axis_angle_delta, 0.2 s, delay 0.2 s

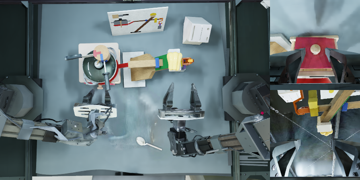R 41 -164 196, 98 -3 18, 1 99 10, 60. L 29 130 64, 64 -1 -76, 3 100 1, 41. Camera 0 2 848, 5 -1 -100, -1 -100 1

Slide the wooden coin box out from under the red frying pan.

right position: -1.6 -2.2 -2.6; rotation: 0.69 0.47 -0.55 19.5; gripper: 2.6
left position: 0.0 0.0 0.0; rotation: -0.39 0.46 -0.80 0.1; gripper: 4.2
